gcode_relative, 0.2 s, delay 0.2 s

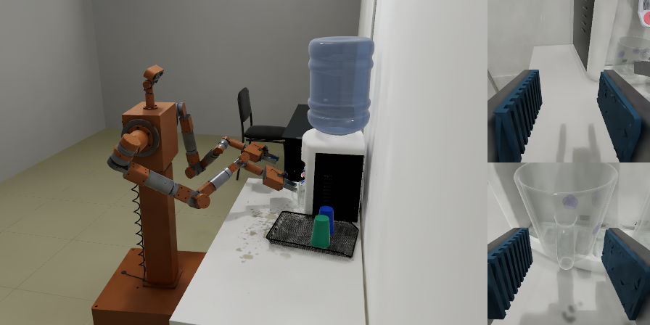R 674 55 80, 91 6 -42, 6 -100 -1, 46. L 572 243 151, 93 -24 -27, -25 -97 0, 37. Base. Camera 641 -1914 922, -10 93 -34, 99 11 0

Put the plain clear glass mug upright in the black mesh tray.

T1 G91 G1 X-9.5 Y-1.1 Z6.5 A0.0 B0.0 C0.0 S45.8
T2 G91 G1 X0.0 Y0.0 Z0.0 A0.0 B0.0 C0.0 S35.4
